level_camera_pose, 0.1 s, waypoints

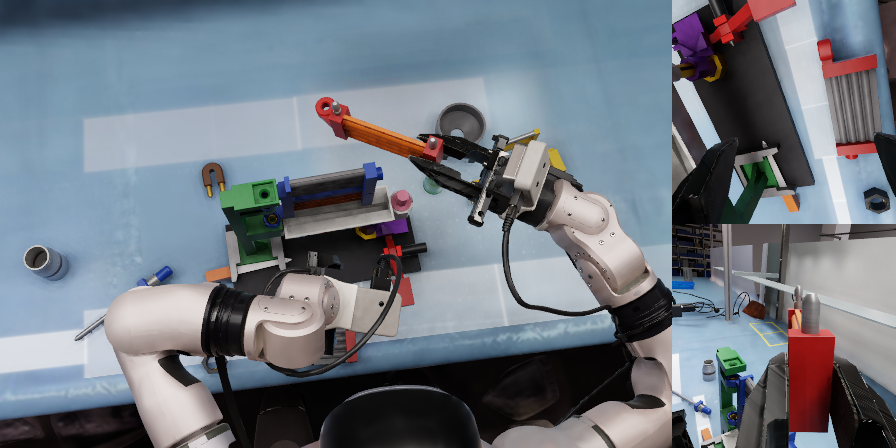R 89 614 253, -91 -13 39, 40 -8 91, 19. L -8 811 133, 11 98 17, -11 18 -98, 82. Camera 952, 0 96 28, 100 0 0
R522654313409487539540492591019 L498703283511598517489518402082

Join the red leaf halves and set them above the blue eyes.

R522654313409487539540492591000 L501708281507599509494510401083
